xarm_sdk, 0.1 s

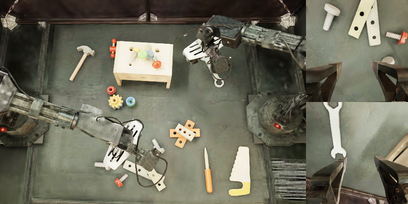R 212 -189 88, 0 1 -100, -45 89 1, 54. L -115 70 103, -2 -5 -100, -84 54 -1, 51. Camera -221 -16 932, 30 0 -95, 0 -100 0
right.set_servo_cartesian([212.0, -189.4, 88.0, 179.5, 0.4, -153.4])
right.set_gripper_position(837)
left.set_servo_cartesian([-115.4, 69.5, 103.2, -179.7, -3.1, -123.0])
left.set_gripper_position(797)

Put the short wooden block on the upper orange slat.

right.set_servo_cartesian([211.9, -189.6, 87.9, 179.5, 0.4, -153.4])
right.set_gripper_position(850)
left.set_servo_cartesian([-130.0, 106.5, 95.6, -179.7, -0.9, -123.5])
left.set_gripper_position(800)
